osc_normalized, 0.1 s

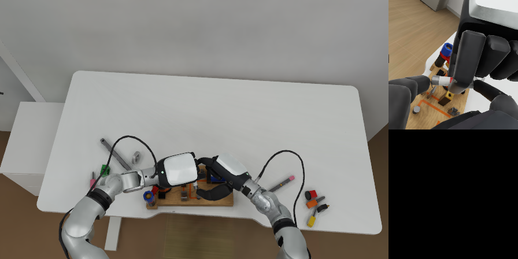R 344 -40 180, -6 88 -47, 83 31 47, 57, tips -9 73 196, -14 149 199, -17 98 120, -37 101 116, -58 103 121. L 346 -31 170, 24 -45 -86, 7 -88 48, 10, tips -6 90 194, -6 116 197, 5 92 124, 26 97 121, 46 101 126. Camera -3 -30 1193, 45 0 -89, 0 -100 0

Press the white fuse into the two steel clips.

[0.000, 0.000, 0.000, 0.000, 0.000, 0.000, 0.79, 0.000, 0.000, 0.000, 0.000, 0.000, 0.000, 0.000, 0.000, 0.000, 0.000, 0.000, 0.000, 0.000, 0.000, 0.000, 0.000, 0.000, 0.000, 0.000, 0.000, 0.000, 1.00, 0.000, 0.000, 0.000, 0.000, 0.000, 0.000, 0.000, 0.000, 0.000, 0.000, 0.000, 0.000, 0.000, 0.000, 0.000]
